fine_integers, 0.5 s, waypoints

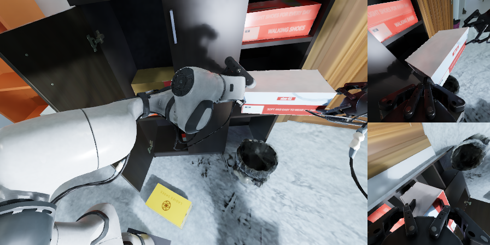R 593 -361 796, 72 45 -53, -69 37 -62, 73. L 578 -59 822, 67 -47 -57, -70 -65 -30, 0. Camera 48 2 1218, 64 25 -73, 24 -96 -12
59264,-36086,79634,-13573,16421,-1520,7328,57766,-5864,82207,23815,-12653,13916,21

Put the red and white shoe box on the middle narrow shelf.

61247,-33143,80768,-13916,16093,-997,7333,59079,-8710,83516,23284,-12919,14407,0
